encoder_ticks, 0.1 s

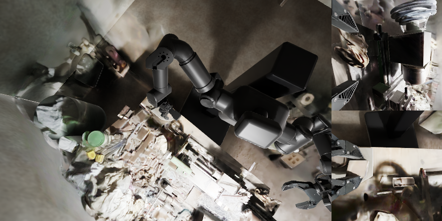R joints 157 -53 -106 -143 -29 5 24, 156 -358 35, 5 29 -96, 98 -19 -1, 42. L joints 43 29 83 -148 39 68 -62, 262 445 232, 74 -30 -60, -37 -93 1, 108. Camera 278 -325 1176, -12 -6 -99, -49 87 1
3834,1444,840,424,1717,2108,2321,42,2541,2381,2993,363,2488,2816,1346,108

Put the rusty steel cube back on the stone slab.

3836,1438,842,427,1719,2111,2316,55,2541,2381,2993,363,2488,2816,1346,108
